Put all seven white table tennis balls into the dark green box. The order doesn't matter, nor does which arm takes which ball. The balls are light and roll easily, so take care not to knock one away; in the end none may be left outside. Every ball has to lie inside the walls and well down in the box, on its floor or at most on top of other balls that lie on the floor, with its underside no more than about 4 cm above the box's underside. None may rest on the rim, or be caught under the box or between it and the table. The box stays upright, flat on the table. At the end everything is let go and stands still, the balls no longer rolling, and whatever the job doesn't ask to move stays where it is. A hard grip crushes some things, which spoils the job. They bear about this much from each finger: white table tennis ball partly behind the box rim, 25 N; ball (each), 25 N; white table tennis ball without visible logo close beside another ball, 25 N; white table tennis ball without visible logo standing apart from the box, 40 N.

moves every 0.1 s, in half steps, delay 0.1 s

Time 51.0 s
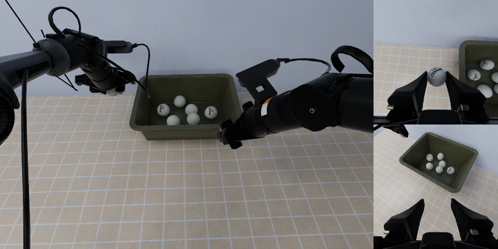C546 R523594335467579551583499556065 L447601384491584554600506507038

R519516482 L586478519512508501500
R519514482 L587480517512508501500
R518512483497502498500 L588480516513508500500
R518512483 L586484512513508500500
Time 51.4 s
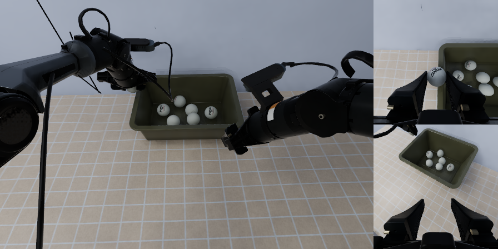C546 R525595332468580550583499556065 L462600386494581558600506503038

R515512484 L586484512513508500500
R512512487 L586486514514508498500
R510512493 L589486514514508498500
R507510498 L589490514515508496500
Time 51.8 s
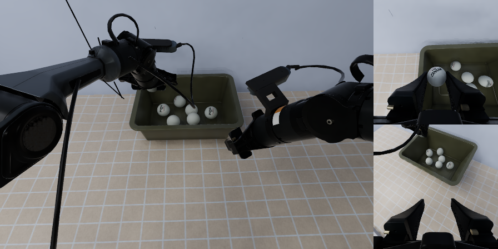C546 R527595331468580550583499555065 L475601387497578562600505498038

R507510498 L589492514515508496500
R506510499 L589496514515508496500
R506510499 L588498513514508495500
R506508499 L585504516512508497500
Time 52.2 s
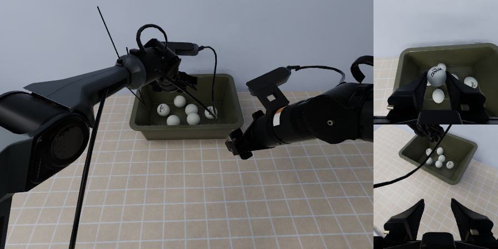C546 R527596330468581550583499555065 L489603388501575566600504494038

R503506500 L584510518512508497500
R500504500 L577520520511508496500
L572528521511508496500
L547514517508506496500
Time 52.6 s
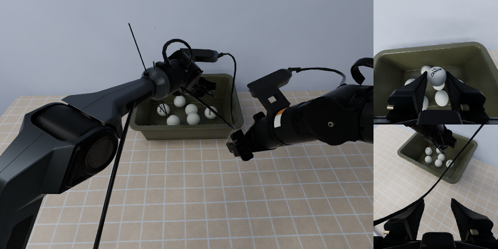C546 R528596330468581550584499555065 L502609391505573568599502490038

L536514519508504496500
L529514521508502496500
L531518523510502497500
L524508515507502498500
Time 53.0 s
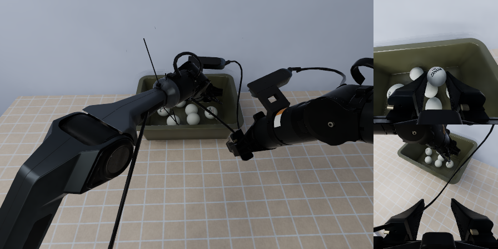C546 R527596330468581550584499555065 L506615393507571570599501488038

L518506513506502499500
L513500512507502498500
L512500514507502498500
L510500513506502499500
